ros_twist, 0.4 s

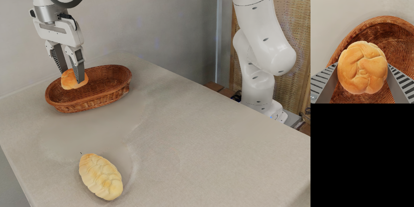R 531 -371 125, 0 0 -100, 21 -98 0, 77. Camera 800 498 553, -47 -69 -56, -78 62 -11

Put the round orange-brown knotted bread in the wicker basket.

twist: {linear: {x: 0.015, y: -0.102, z: -0.047}, angular: {x: 0.00, y: 0.00, z: 0.00}}
gripper: {position: 0.075}
